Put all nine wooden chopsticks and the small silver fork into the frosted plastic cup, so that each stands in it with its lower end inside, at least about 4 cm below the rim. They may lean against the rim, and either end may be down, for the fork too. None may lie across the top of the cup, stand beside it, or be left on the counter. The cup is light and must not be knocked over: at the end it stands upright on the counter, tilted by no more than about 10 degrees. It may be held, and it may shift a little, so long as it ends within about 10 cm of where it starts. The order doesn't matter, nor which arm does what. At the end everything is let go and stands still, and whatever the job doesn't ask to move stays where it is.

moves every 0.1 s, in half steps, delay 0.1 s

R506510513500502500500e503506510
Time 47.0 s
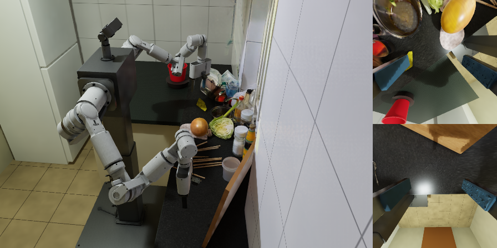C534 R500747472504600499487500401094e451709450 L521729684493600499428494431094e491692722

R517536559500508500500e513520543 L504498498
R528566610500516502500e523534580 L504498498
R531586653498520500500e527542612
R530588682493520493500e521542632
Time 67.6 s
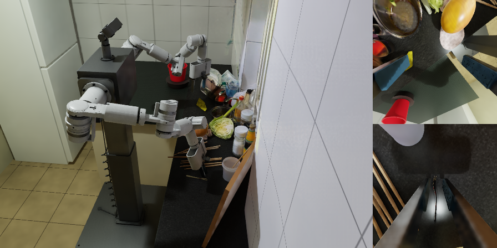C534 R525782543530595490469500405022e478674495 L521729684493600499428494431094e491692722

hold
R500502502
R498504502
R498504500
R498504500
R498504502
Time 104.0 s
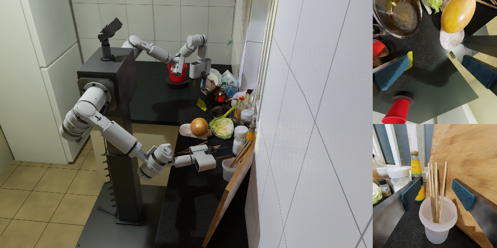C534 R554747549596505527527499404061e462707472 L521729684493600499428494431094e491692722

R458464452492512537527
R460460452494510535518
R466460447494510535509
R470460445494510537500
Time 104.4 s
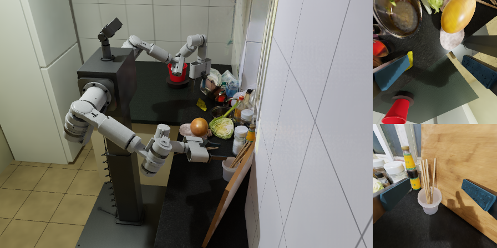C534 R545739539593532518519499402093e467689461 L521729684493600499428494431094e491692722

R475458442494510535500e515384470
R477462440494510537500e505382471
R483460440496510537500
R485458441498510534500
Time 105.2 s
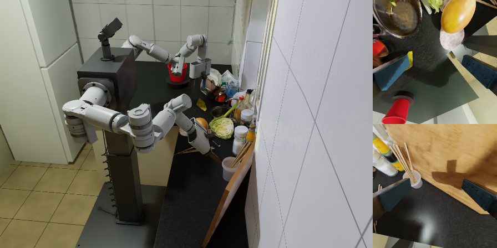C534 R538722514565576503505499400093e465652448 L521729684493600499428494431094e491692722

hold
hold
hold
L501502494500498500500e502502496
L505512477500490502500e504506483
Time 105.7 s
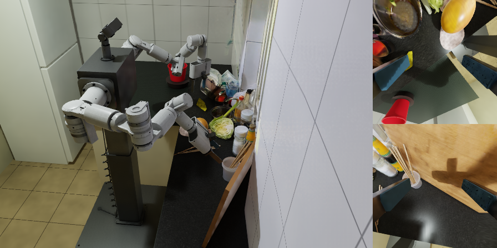C534 R538722514565576503504500400093e464650448 L521729684493600499428494431094e491692721

L511522456498482502500e509512469
L515532436498474504500e511518454
L515540422499468506500e511520440
L516546408500464504500e510522430
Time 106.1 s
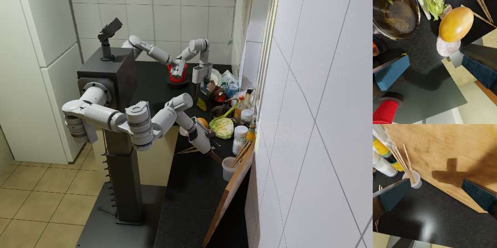C534 R538722514565576503504500400093e464650448 L523735674491600497441492420094e493695714

L514550396502460504500e509522420
L510552388502458504500e506522413
L507552384504458502500e502518407
L503552383506458501500e497514406
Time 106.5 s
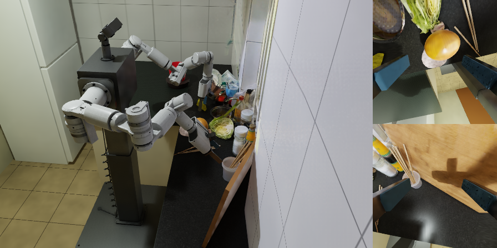C534 R538722514565576503504500400093e464650448 L526746651490599496470493405094e495699696

L497546384506460499500e493510406
L495542386506462495500e490508407
L494536394505466493500e486506413
L492526406505470493500e483500423
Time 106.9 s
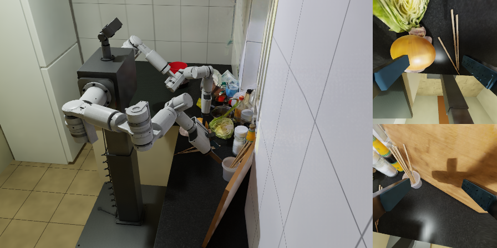C534 R538722514565576503504500400093e464650448 L526756627493600498501498400094e493702677

L491520417505474491500e484498431
L491514435503480492500e486498447
L493510453502486496500e488498461
L497504472500492498500e493498477
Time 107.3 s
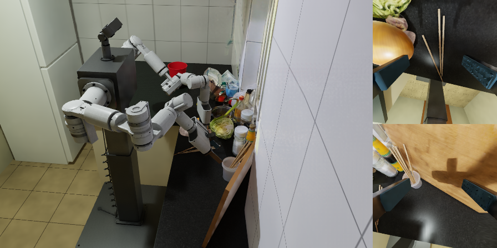C534 R538722514565576503504500400093e464650448 L525760611499600501519501402094e490701664

L499500488e497500492
hold
hold
hold
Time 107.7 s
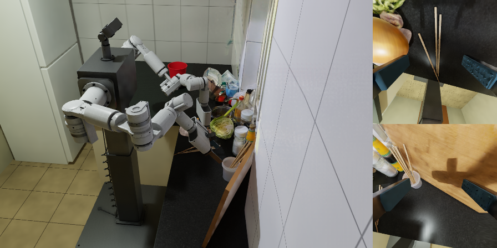C534 R538722514565576503504500400093e464650448 L524760609499600501522501402094e489702661

hold
L504532496e494510499
L507604487500498500500e483528496
L507654489e473540495
L502628498e477532495
L500554500e490514499
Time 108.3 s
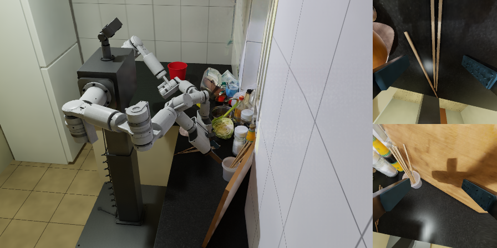C534 R538722514565576503504500400093e464650448 L526782607499600501524501403094e486706660

L500510500
hold
hold
hold
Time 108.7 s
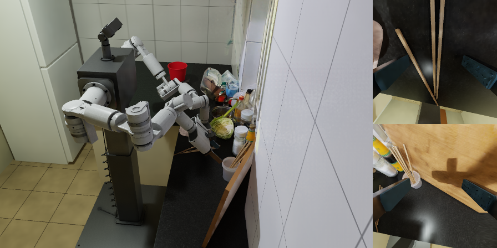C534 R538722514565576503504500400094e464650448 L525787607499600501523501403094e485708660

hold
L502502500500500500460
L502504500500500500460
L502504500500500500460
L502504498500502500461
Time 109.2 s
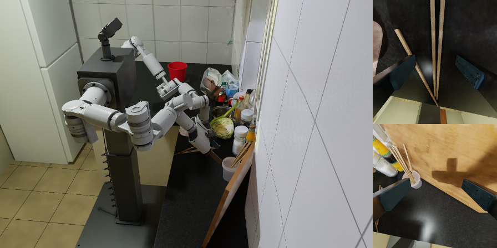C534 R538722514565576503504500400094e464650448 L526787607499600501523501403064e485708660

L502504498500502500474
L502504500500500500488
L502504500
L502504498
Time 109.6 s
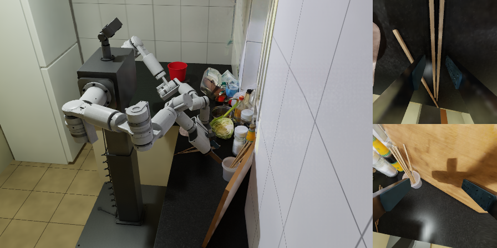C534 R538722514565576503504500400094e464650448 L526788607499600501523501403035e485708659

L502504498
L500504500
L500504500
L500506500
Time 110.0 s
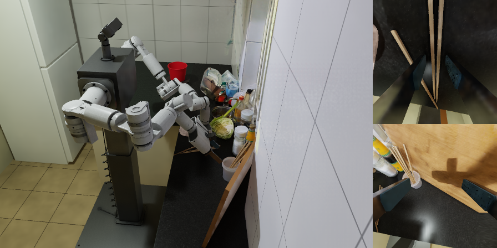C534 R538722514565576503504500400094e464650448 L526789607499600501523501403034e485707659

L500506500
L500504500
L500504500
L500506500
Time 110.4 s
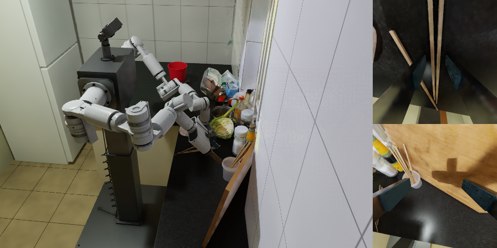C534 R538722514565576503504500400094e464650448 L526789607499600501523501403034e485707659

L500506500
L500506500
L500504500
L500504500
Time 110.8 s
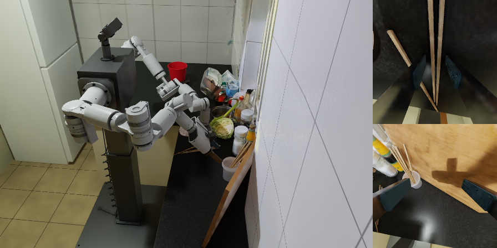C534 R538722514565576503504500400094e464650448 L526790607499600501523501403034e485708659

L500506500
L500506500
L500506500
L500500500
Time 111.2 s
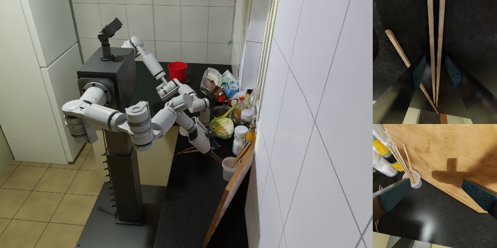C534 R538722514565576503504500400094e464650448 L526791607499600501523501403033e484708659

L500500500
hold
L500500500
L500498500
L498498502
L500500502500500500468
L500500500500500500468
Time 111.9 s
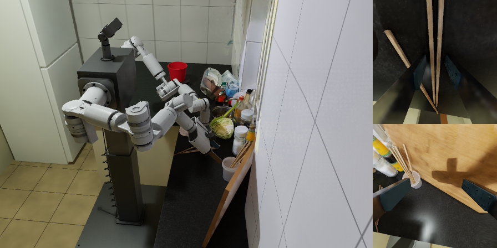C534 R538722514565576503504500400094e464650448 L526791607500600501523501403027e484708659

L500498500500500500479
L500498500500500500491
L500500500500500500491
L500500500500500500491
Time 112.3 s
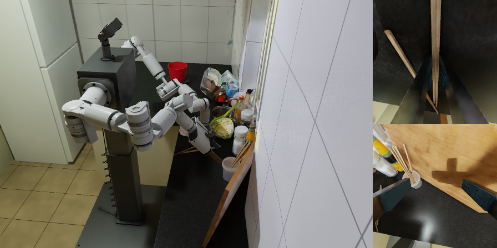C534 R538722514565576503504500400094e464650448 L526791607500600501523501403010e484708659

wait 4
L507466489501506494491
L514432478503510488491
L521432469504516479491
L524442465503520475491
L524446461503522473491
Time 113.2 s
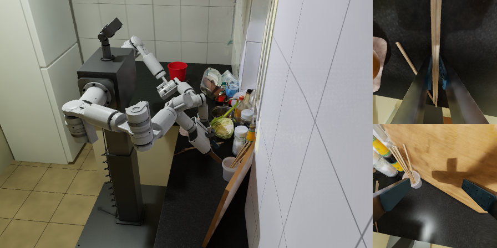C534 R538722514565576503504500400094e464650448 L530780602511599502513501401011e485706657

L526448459503522473491
L526450459501522474491
L527450457499522472491e486510485
L529450454497522472491e482514484
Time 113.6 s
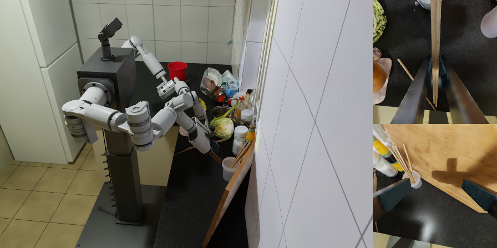C534 R538722514565576503504500400094e464650448 L536768593531595500496501400011e485704655

L527454457497520474491
L527454455497522474491
L529452452495522472491
L529454452493522473491e483520496
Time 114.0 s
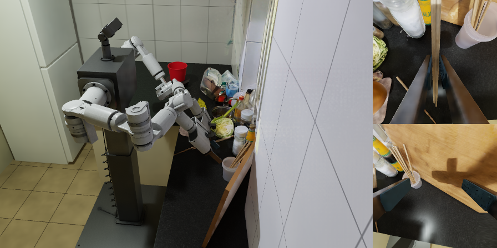C534 R538722514565576503504500400094e464650448 L541758583549587491480501402011e483706653

L527456455493522475491e479526494
L525456453491520477491
L529456452491520475491
L529456452489522475491e489520507
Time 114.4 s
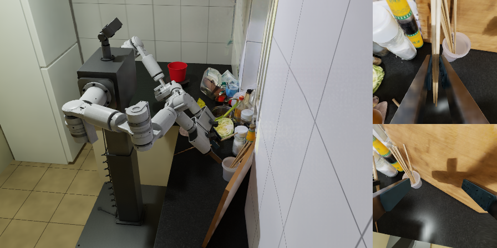C534 R538722514565576503504500400094e464650448 L547748572562575477464501407011e481709654

L529456452489522477491e483526506
L529458454487520477491
L527454453485522476491
L527456453485522477491
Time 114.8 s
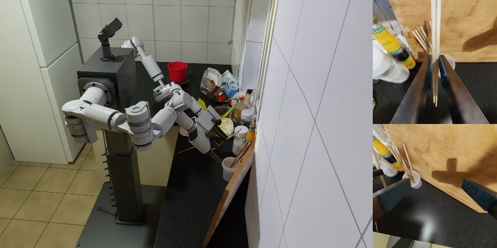C534 R538722514565576503504500400094e464650448 L554738561569560459449500414011e480712656

L527456453486522479491e489516505
L529454452483522478491e484518502
L527458453482520480491
L524454449482522480491
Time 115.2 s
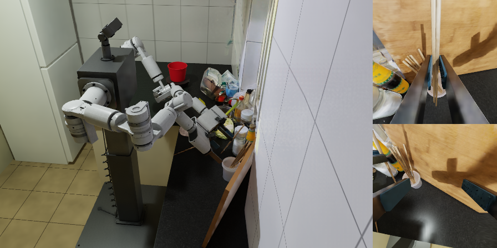C534 R538722514565576503504500400094e464650448 L560728550569542441435500424011e480714659

L529458452482520482491
L517474474489512489491
L504496498
hold
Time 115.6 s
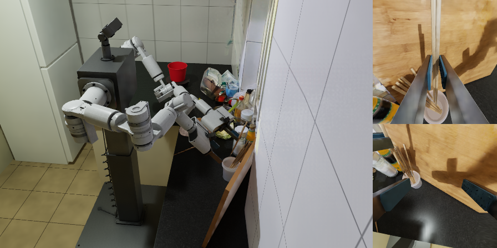C534 R538722514565576503504500400094e464650448 L564722543565529430427500432011e481713660

hold
hold
L500510500
L500524500
L498528500
